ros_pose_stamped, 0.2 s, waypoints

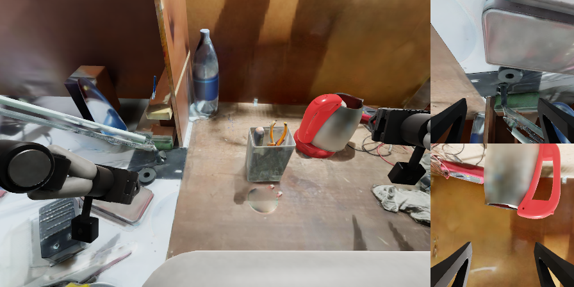R 430 -326 258, 82 -17 -54, 17 98 -6, 62. L 343 279 131, 45 -9 -89, 19 98 0, 69. Base. Camera 66 61 567, 70 0 -72, 0 -100 0
right_pose: {position: {x: 0.4305, y: -0.3263, z: 0.2575}, orientation: {x: 0.060, y: 0.876, z: -0.066, w: 0.474}}
right_gripper: {position: 0.0621}
left_pose: {position: {x: 0.3429, y: 0.2793, z: 0.1315}, orientation: {x: 0.093, y: 0.967, z: -0.023, w: 0.236}}
left_gripper: {position: 0.0695}
base: {forward: 0.0000, left: 0.0000, turn_left: 0.000}

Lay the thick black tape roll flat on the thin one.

right_pose: {position: {x: 0.4308, y: -0.3261, z: 0.2580}, orientation: {x: 0.062, y: 0.877, z: -0.063, w: 0.473}}
right_gripper: {position: 0.0627}
left_pose: {position: {x: 0.3372, y: 0.2836, z: 0.1408}, orientation: {x: 0.081, y: 0.967, z: -0.021, w: 0.243}}
left_gripper: {position: 0.0707}
base: {forward: 0.0000, left: 0.0000, turn_left: 0.003}
